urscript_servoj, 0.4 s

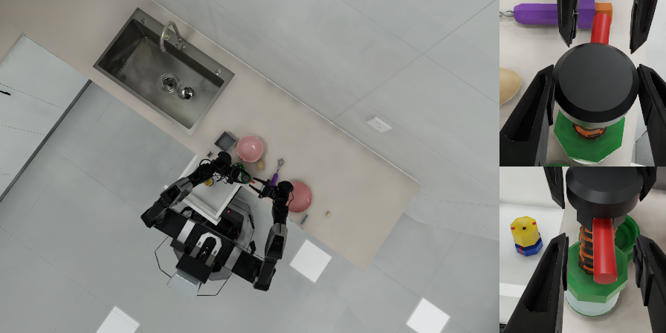R joints 19 138 -94 2 68 -43, 431 -41 131, -1 97 -26, 100 1 1, 33. L joints -27 134 -102 11 -48 36, 432 1 142, 12 -89 -45, -99 -13 0, 42. Camera 422 -28 1478, 5 3 -100, 49 -87 0
servoj([0.3374, 2.4029, -1.6455, 0.0355, 1.1850, -0.7551]) # right
rq_move(165) # right
servoj([-0.4748, 2.3326, -1.7861, 0.1965, -0.8407, 0.6302]) # left
rq_move(141) # left

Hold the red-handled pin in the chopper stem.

servoj([0.3248, 2.3997, -1.6316, 0.0127, 1.1586, -0.7397]) # right
rq_move(255) # right
servoj([-0.4749, 2.3330, -1.7856, 0.1954, -0.8408, 0.6302]) # left
rq_move(255) # left
